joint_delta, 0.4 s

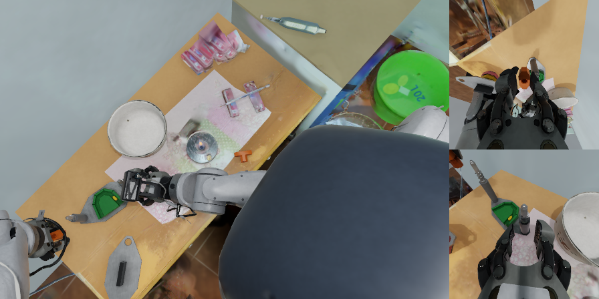R joints -80 -93 51 -86 -92 9 25, 456 96 155, 79 44 -42, 49 -87 0, 42. L joints -29 -67 67 -69 -116 45 -19, 503 293 214, 1 -1 -100, 86 -51 1, 21. Camera 198 25 1087, 12 -16 -98, -80 -59 0

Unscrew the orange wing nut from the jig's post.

R408570504347492516538499 L556502531532621407421479
